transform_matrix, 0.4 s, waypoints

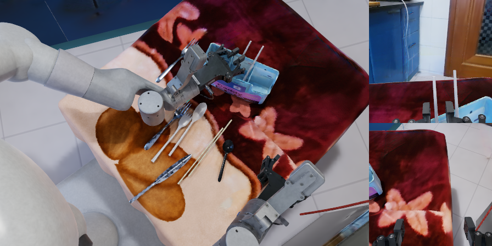R 467 -213 237, 81 13 -58, 15 -99 -3, 70. L 595 86 141, 100 -4 -4, -4 -99 9, 18. Camera 218 -186 1020, 18 23 -96, 79 -61 0
right matrix: 0.573 0.146 0.807 0.467 0.063 -0.989 0.133 -0.213 0.817 -0.025 -0.575 0.237; gripper: 0.070
left matrix: 0.039 -0.041 0.998 0.595 0.090 -0.995 -0.045 0.086 0.995 0.091 -0.035 0.141; gripper: 0.018

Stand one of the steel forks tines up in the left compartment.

left matrix: 0.113 -0.035 0.993 0.546 0.088 -0.995 -0.045 0.094 0.990 0.093 -0.109 0.149; gripper: 0.019
